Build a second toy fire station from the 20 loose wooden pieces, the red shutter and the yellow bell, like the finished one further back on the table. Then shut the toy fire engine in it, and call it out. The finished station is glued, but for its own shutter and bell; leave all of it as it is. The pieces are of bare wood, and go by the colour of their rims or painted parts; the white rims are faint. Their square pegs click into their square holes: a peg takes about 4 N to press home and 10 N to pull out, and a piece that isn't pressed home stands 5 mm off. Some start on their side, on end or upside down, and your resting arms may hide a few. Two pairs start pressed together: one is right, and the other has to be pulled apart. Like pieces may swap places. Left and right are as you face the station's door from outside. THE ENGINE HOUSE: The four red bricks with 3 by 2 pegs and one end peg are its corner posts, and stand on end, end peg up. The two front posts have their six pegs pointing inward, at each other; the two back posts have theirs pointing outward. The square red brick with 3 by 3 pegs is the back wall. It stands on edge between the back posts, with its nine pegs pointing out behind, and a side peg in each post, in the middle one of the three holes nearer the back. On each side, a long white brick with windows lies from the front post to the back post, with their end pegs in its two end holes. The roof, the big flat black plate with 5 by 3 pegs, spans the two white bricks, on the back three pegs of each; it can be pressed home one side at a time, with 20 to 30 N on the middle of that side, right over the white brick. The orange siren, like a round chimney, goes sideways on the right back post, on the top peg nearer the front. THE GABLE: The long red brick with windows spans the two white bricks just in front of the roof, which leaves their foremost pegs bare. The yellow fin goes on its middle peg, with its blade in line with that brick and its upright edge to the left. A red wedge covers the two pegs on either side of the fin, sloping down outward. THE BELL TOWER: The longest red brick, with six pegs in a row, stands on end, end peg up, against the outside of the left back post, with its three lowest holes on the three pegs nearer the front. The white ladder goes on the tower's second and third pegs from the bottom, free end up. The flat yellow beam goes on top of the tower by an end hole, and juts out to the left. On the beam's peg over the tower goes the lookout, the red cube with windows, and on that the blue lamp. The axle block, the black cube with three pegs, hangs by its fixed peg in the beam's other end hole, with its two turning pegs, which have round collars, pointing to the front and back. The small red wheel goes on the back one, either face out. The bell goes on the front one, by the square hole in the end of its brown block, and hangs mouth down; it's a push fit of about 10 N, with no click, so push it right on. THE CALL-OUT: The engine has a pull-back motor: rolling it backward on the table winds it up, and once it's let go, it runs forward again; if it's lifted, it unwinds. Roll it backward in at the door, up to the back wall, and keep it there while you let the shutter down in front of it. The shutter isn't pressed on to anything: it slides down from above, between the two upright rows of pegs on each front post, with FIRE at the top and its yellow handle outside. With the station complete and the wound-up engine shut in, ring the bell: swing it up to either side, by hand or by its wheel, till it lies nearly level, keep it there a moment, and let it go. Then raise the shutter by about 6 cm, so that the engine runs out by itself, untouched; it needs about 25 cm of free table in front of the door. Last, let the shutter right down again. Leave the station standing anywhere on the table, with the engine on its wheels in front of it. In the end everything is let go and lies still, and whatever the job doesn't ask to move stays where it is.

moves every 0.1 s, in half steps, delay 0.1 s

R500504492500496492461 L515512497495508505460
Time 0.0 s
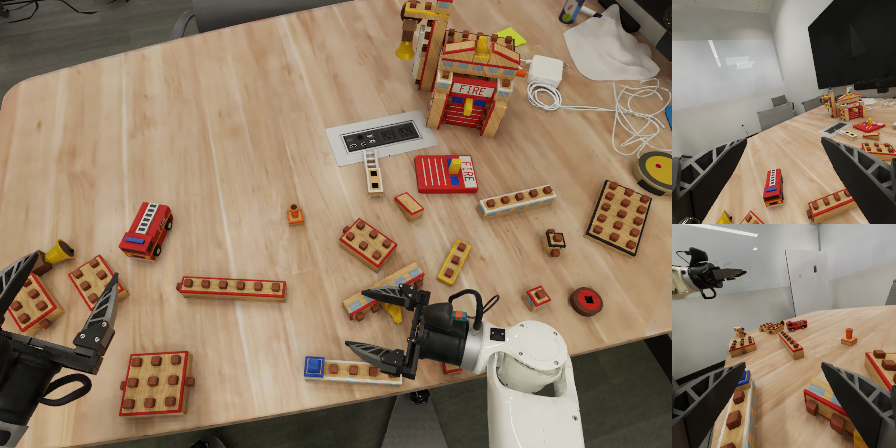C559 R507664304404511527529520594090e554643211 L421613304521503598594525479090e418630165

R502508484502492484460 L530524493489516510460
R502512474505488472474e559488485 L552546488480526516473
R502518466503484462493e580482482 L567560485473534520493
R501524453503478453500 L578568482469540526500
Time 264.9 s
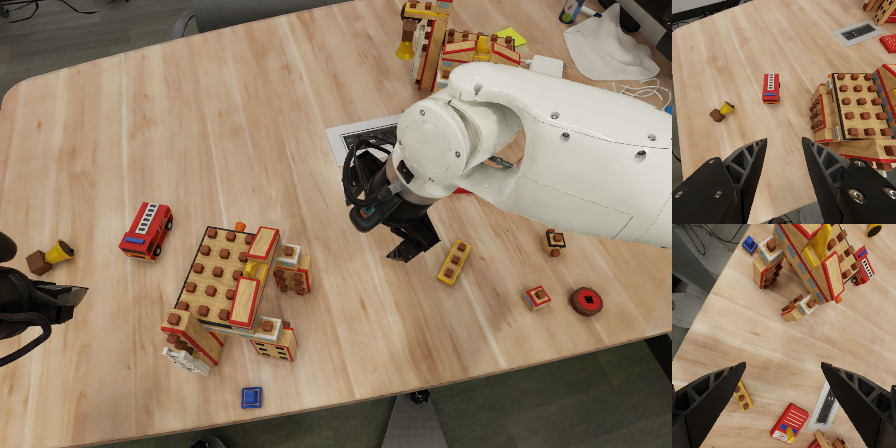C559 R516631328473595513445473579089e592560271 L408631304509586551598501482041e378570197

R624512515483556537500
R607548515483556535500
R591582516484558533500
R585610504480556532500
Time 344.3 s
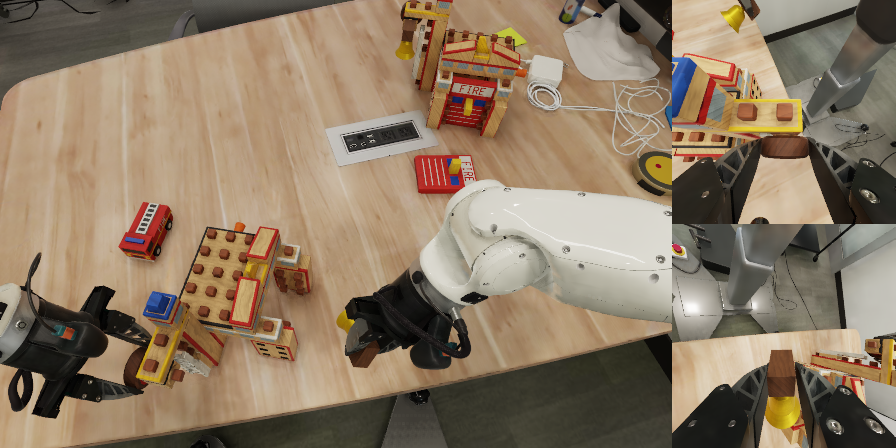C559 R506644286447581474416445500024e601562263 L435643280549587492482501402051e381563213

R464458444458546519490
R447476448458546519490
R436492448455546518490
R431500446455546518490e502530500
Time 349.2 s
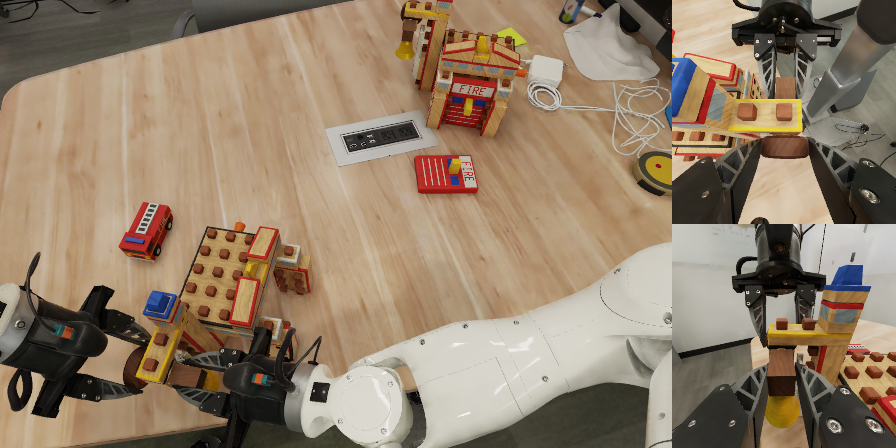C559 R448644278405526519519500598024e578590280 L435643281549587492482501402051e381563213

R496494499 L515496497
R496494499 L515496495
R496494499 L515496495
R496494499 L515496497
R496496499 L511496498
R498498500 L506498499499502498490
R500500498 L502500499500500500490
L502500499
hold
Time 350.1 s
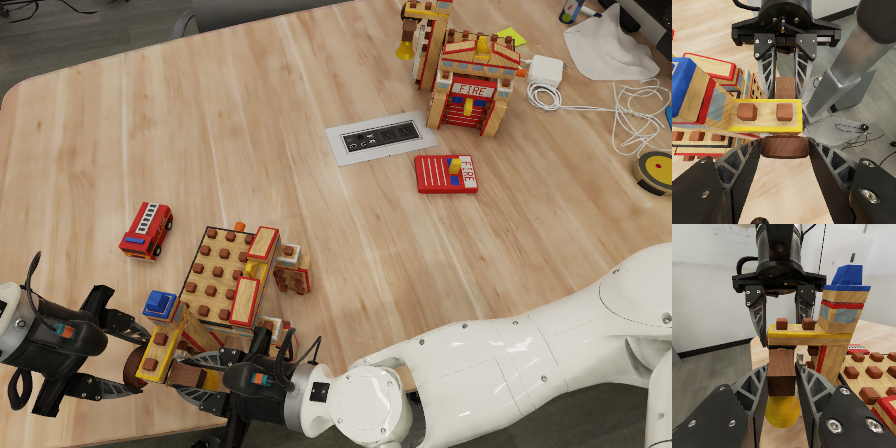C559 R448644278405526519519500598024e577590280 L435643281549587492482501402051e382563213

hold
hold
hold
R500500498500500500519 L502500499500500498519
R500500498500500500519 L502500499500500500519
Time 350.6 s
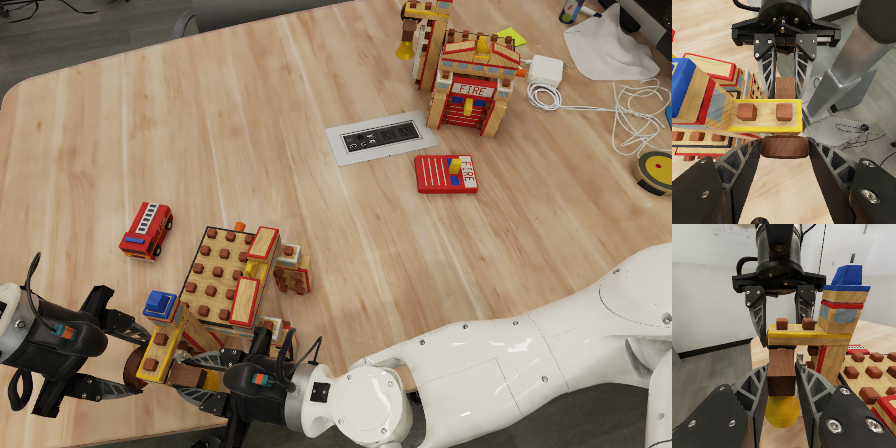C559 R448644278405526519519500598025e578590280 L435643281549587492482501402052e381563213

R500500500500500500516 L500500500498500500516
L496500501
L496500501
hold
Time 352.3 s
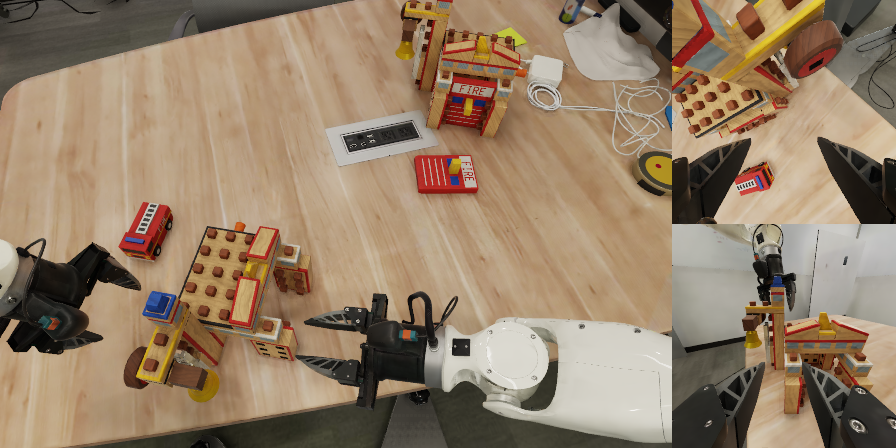C559 R491645291405525517518500598042e608579254 L419645303523596515437526427081e384561219

R609520561 L471546561535540525500
R598518556 L469548560535540527500
R580514546 L473548559533542526500e500538510
R565510538 L473548559533542524500e500542510
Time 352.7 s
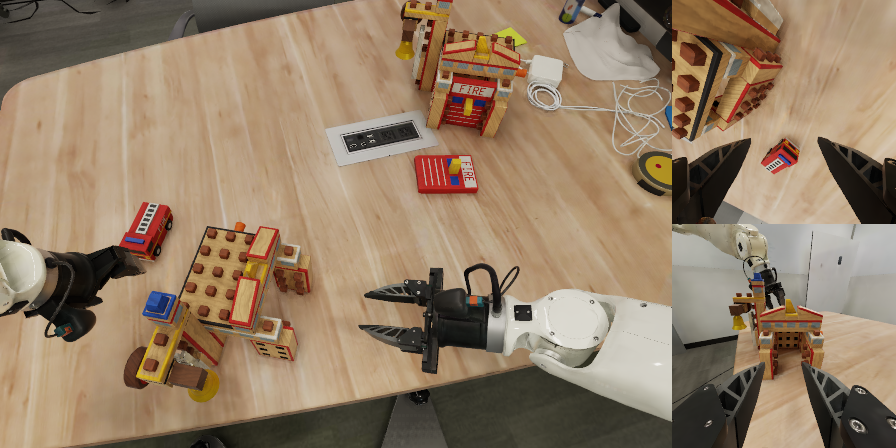C559 R512648302405525518519500598042e611578248 L413653317511593536413527458081e384565222

R543506525 L473548561536540523500
R531504518 L469548560535538525500
R515502508 L472546555531536524500
R505500503 L473544551529534523500
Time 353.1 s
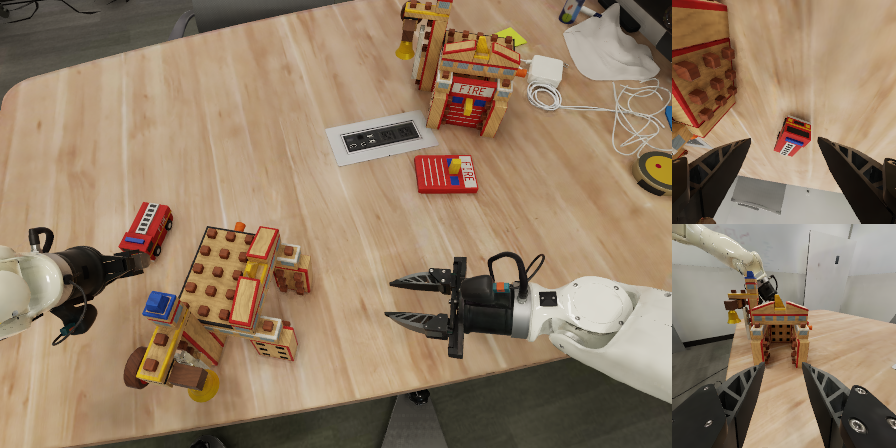C559 R520650307405526518519500598042e612577248 L407662331509582557402516493081e385572225

L476536540524526518500
L480532530517520514500
L487522521512514511500
L490516514508510508500
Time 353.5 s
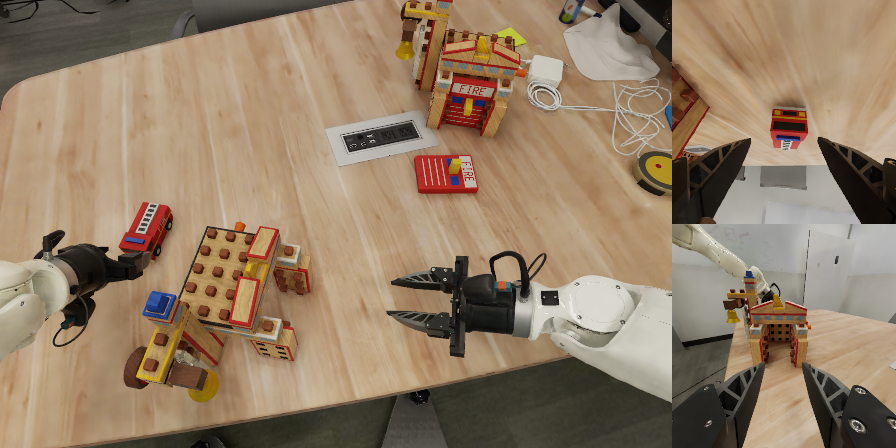C559 R520650307405526519519500598042e612577248 L403668339511572568401503513081e388577230

L495510505503506503500
L498506501
L498502500
hold
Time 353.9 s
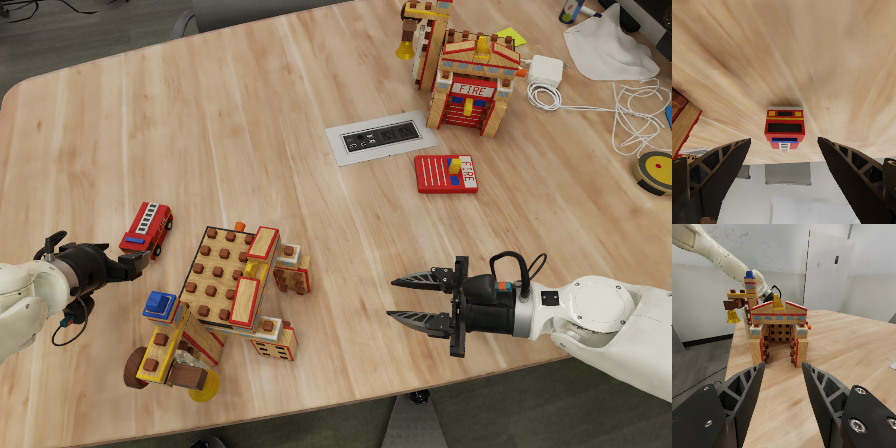C559 R520650307405526519519500598042e612577248 L402669341512571570401500517081e389578231

hold
L502516511
L502530525
L505534530
L503530532
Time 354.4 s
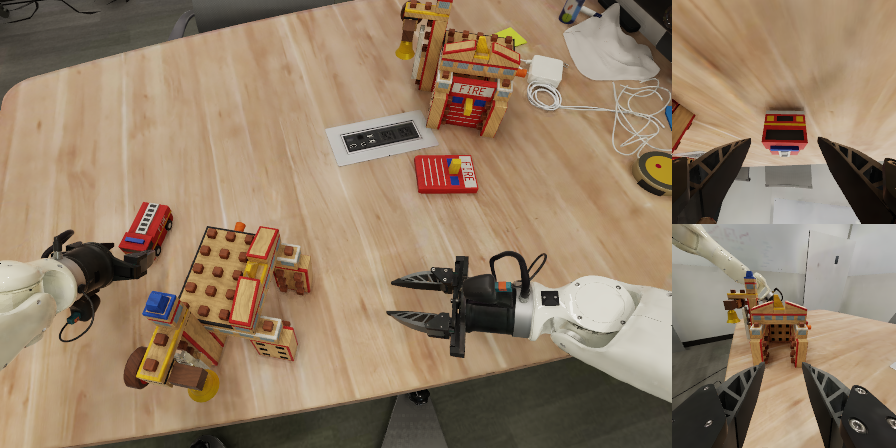C559 R520650307405526519519500598042e612577248 L403673343512571569402500517081e391581235

L502524525
L502518519
L501510513
L502504509
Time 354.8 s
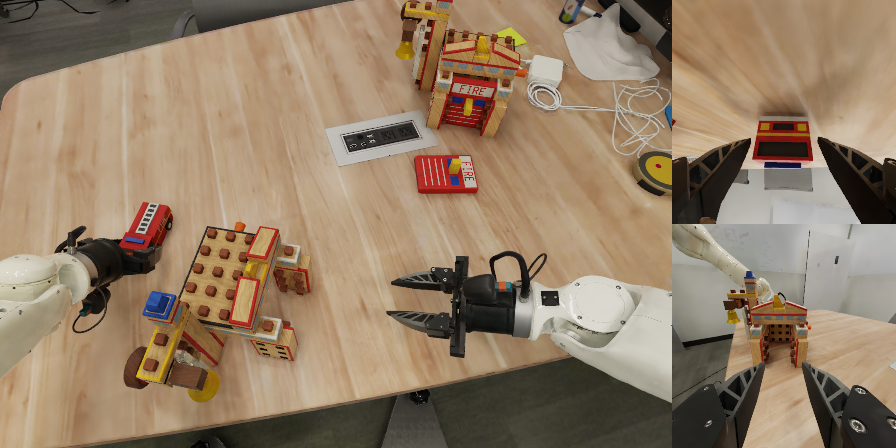C559 R520650307405526519519500598042e612577248 L403678348512571569402500517081e396585239

L501500504500500500460
L501498502500500500460
L501498502500500500460
L501498502500500500460
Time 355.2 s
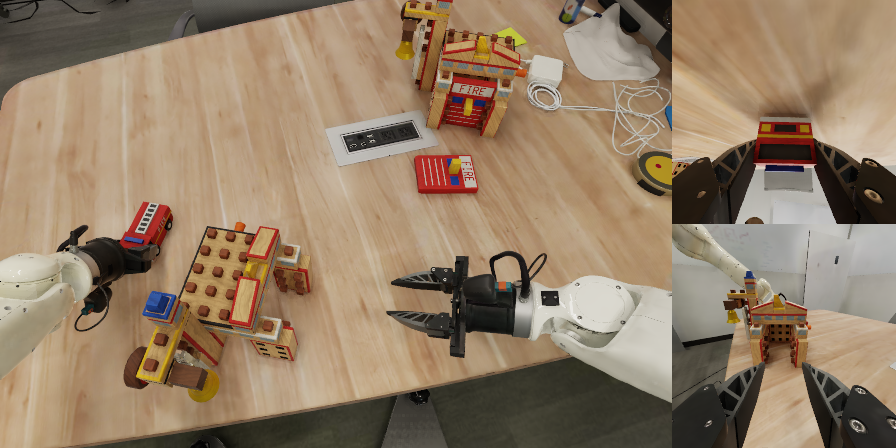C559 R520650307405526519519500598042e612577248 L403678348512571569402500517054e396586240

L501498502500500500460
L502500500500500500460
L500486500
L500472500
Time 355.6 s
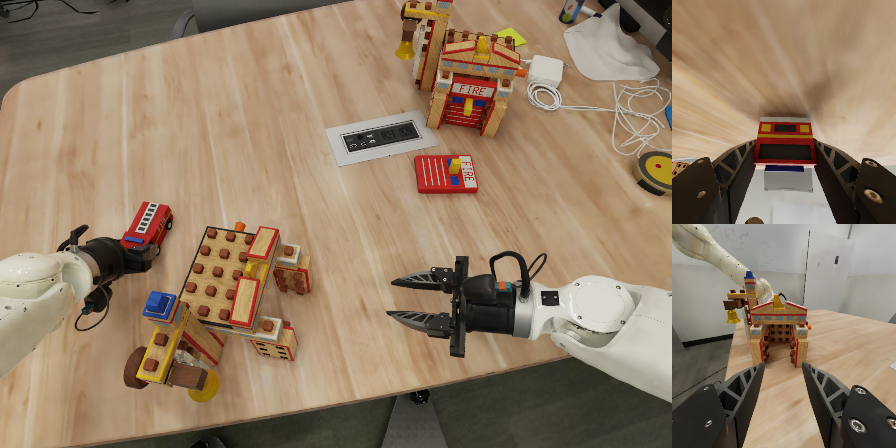C559 R520650307405526519519500598042e612577248 L403678348512571569402500517054e396585240

L497444503
L497424503
L499446506
L499480504
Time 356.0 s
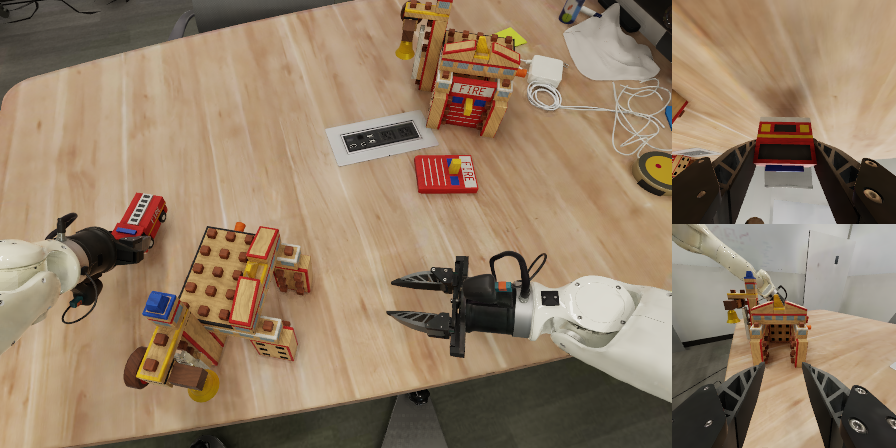C559 R520650307405526519519500598042e612577248 L403668348512571569401500517054e393580238

hold
hold
hold
R494496515492508498540 L508484508501500502490
R489492528485516494540 L520470519501500504490
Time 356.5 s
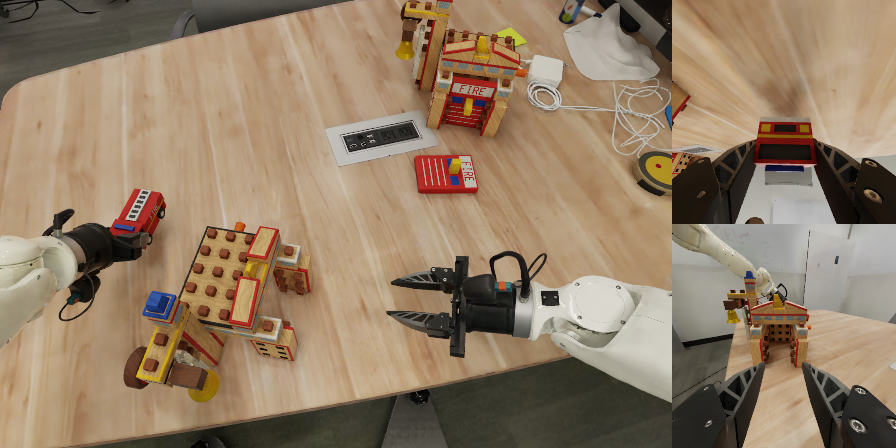C559 R520650307406526519520501598049e612577248 L404667348512571569401500517054e393578238

R481480547477524492527 L541444536502500507490
R475474560471532493507 L554426548504500507490
R468466573465540492500 L566410559506500510490
R463464578460542488500 L570404562504500511490
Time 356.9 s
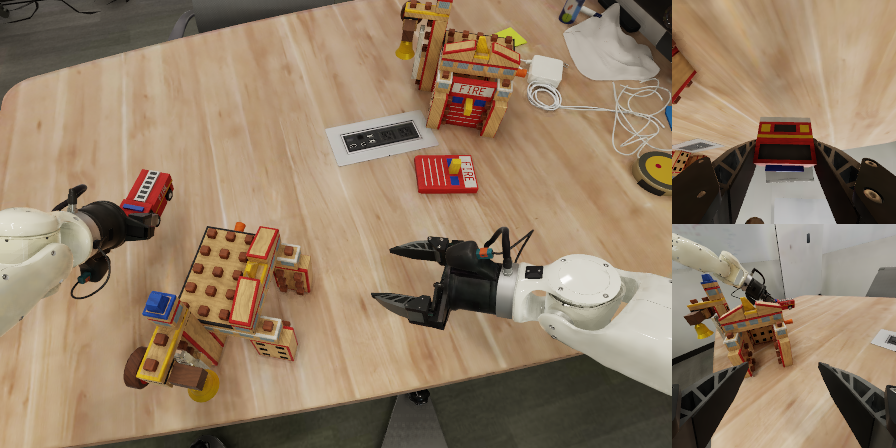C559 R517647318413538533542519589082e611576248 L411657355507572570401494516054e396574241

R459458579460542488500 L577402564504502511490
R460460581462542489500 L573402563505500512490
R460462581460542488500 L591432548505498512490e546490538
R462462583460544488500 L615460534505500512490e552504539
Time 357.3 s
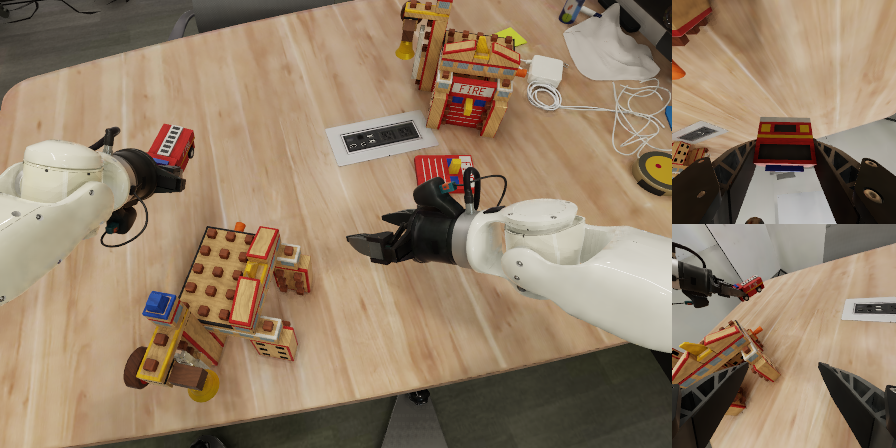C559 R510641335431558543570538560082e606574257 L425639367500571571402485515054e405568249

R464460584460544488500e434498579 L633490519504502509490
R464462584460544488500e419498581 L635498514502500511490
R463468578463540491500 L632502507502500511490
R469470571465536490500 L631502504504500511490
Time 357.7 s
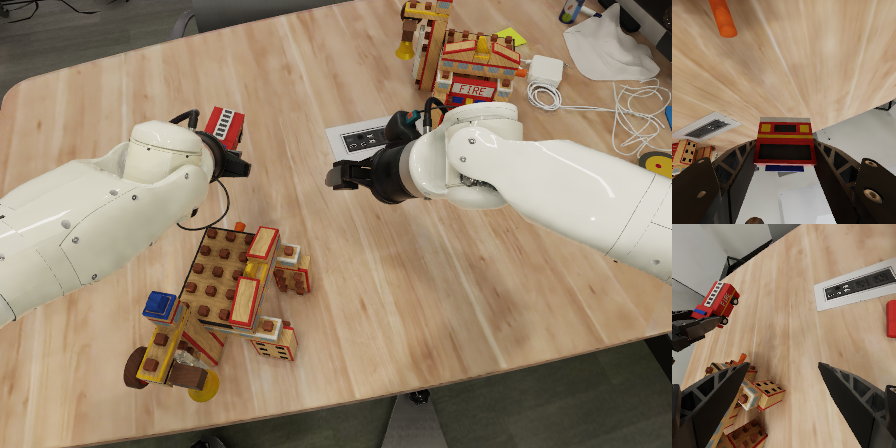C559 R503635351451577541587544520082e592572273 L450636371493569572404476513054e417569257

R477474560471532491500 L622512482504500511490
R480478549479526493500 L620520461504500511490
R488488534485516494500 L610526454502500509490
R491490522491510496500 L605524455500502508490e554532513
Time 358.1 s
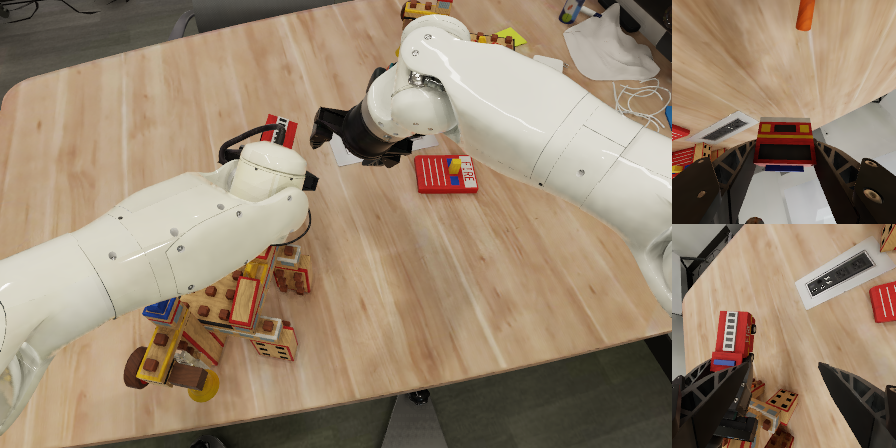C559 R499630362464587533591540493082e576569283 L474639366486566574406467511054e431572263

R499496514497506497500e482518508 L583518464501500506490e547530509
R499498504e495524503 L571516470501500504490
R498504500 L545510482
L529506489501500502490
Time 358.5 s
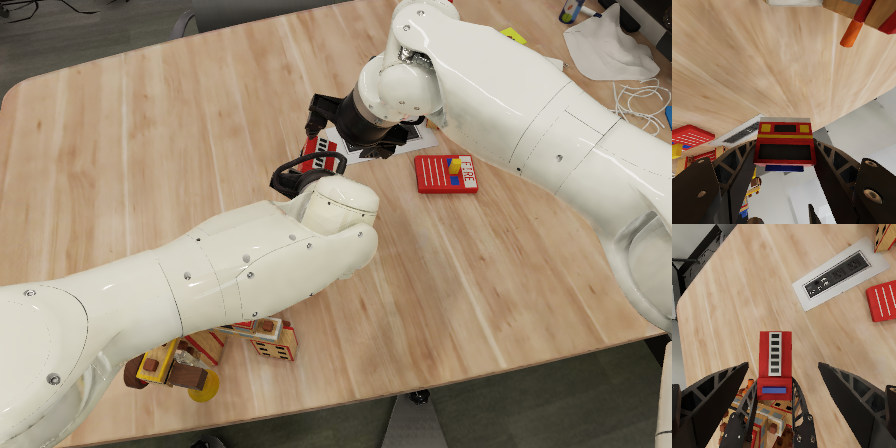C559 R498629364466588532591539489082e571570285 L490643359483565574408463511054e440577265

R502504500 L509500496
R500504498 L506500499
L500500502
hold
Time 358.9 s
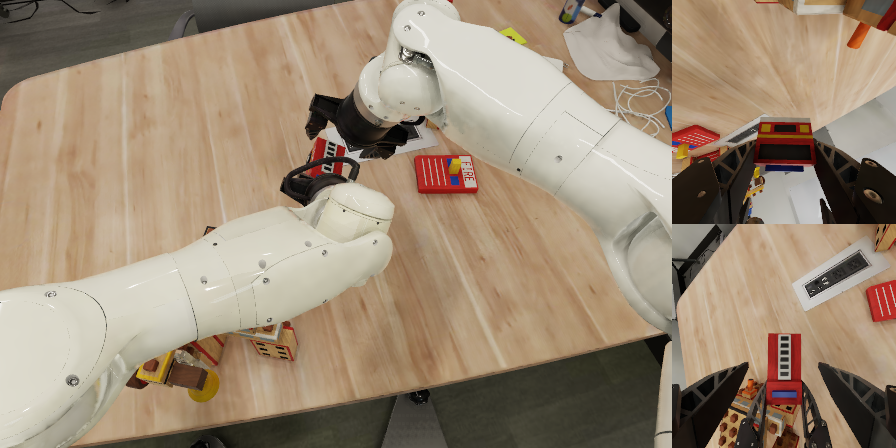C559 R498629364466588532591539489082e571571286 L492643358482564574408462511054e442578265

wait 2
R494522507494498501500
R489542514487498501500
R486552515489500502500
R486548515494500501500
R491538510e474534506
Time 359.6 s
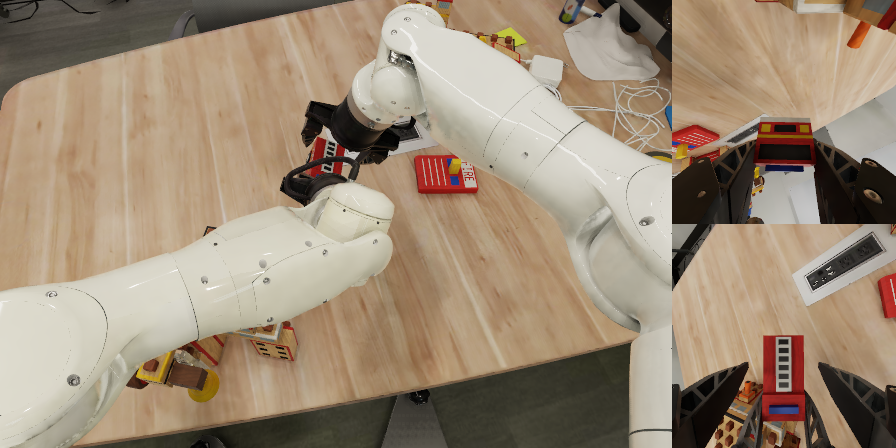C559 R496637367465590526591539488082e565574287 L492643358482564574408462511054e442578265

R492528506e483532502
R491516504
R493508502
R500502502500500502460
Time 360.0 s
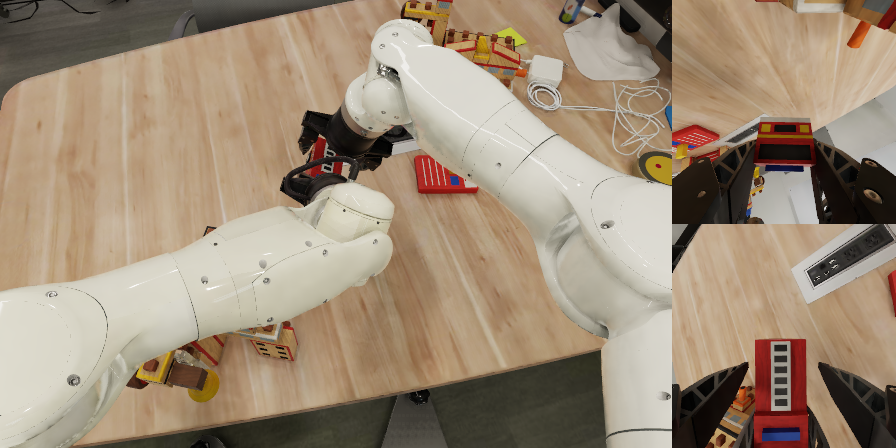C559 R494642368466590525592538487082e561578288 L492643358482564574408462511054e442578265

R500502500500500502460
R500500502500500500460
R501500502500500500460
R501498502500500500460
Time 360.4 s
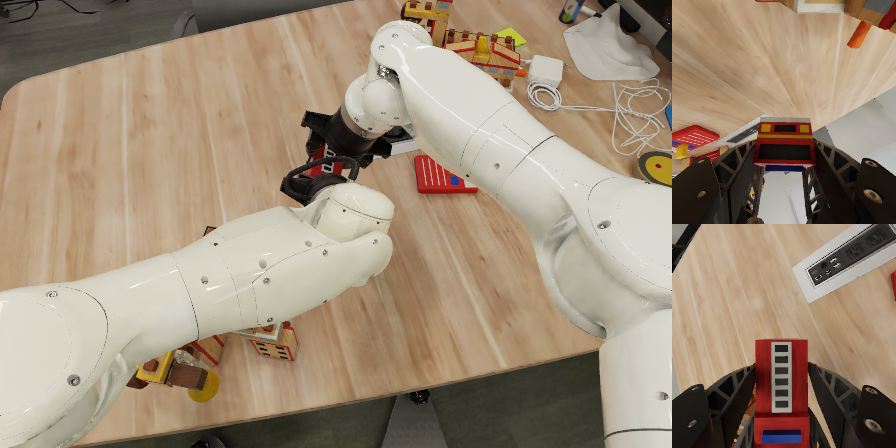C559 R494643368465590525591538488054e560579288 L492643358482564574408462511054e442578265

R501498502500500500460
hold
hold
hold
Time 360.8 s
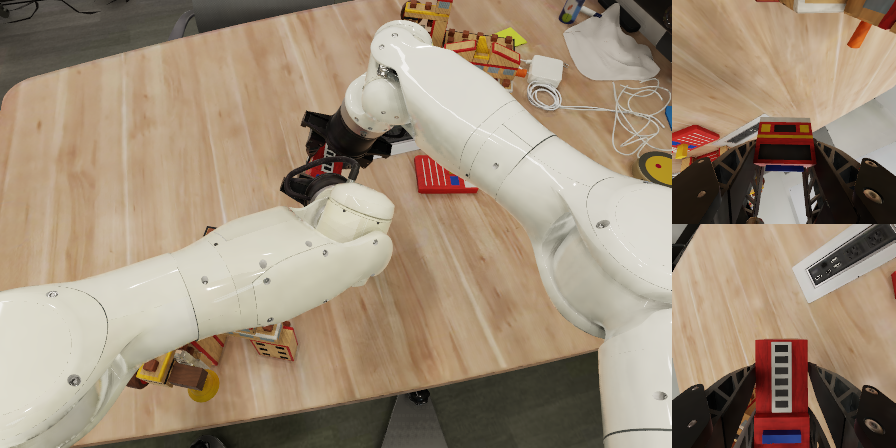C559 R494643368465590525592538488054e560579288 L492643358482564574408462511054e442578265

hold
L500500498500500500514
L500500498500500500512
L500500500500500500510
R497498497
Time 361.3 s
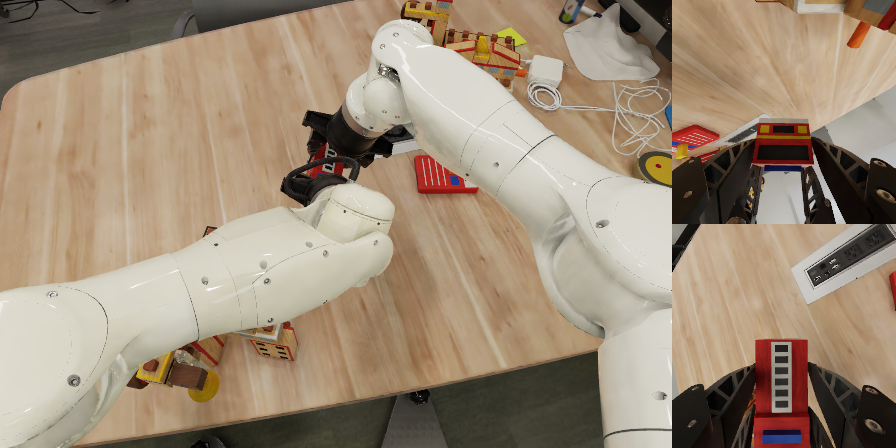C559 R494643368466590525592538487054e560579288 L492643358482564575408462511064e442578265

hold
hold
L504488484
L507474471
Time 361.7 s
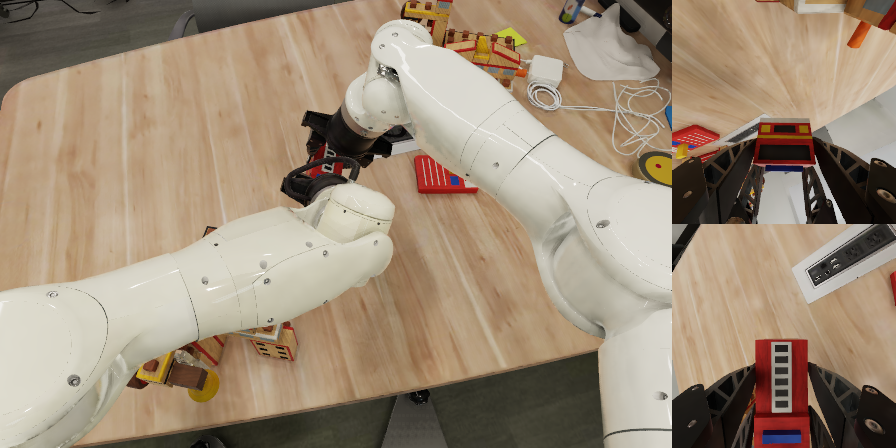C559 R494643368466590525592538488054e560579288 L492643357482564574408461511065e442578265

L511474472
L508482477
L505484479
L504480476
